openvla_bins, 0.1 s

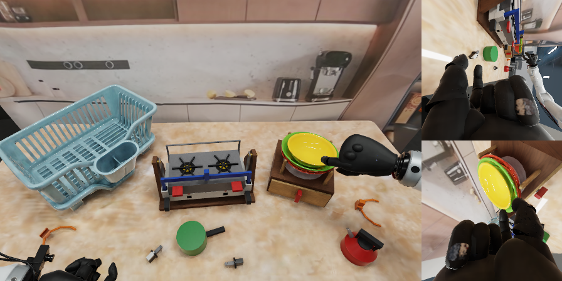R 334 66 628, -23 40 89, 76 64 -9, 28, tips -6 -134 185, -7 -166 185, -10 -140 106, 3 -137 95, 18 -130 87. L -252 298 544, 18 15 97, 98 7 -19, 24, tips -5 137 181, -2 172 178, -15 141 92, 4 140 85, 17 139 82. Camera 692, -1 -70 -71

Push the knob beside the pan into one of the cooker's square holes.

121 134 126 136 122 119 90 128 128 128 128 128 128 128 128 128 128 128 128 128 128 128 124 128 123 128 118 116 74 128 128 128 128 128 128 128 128 128 128 128 128 128 128 128
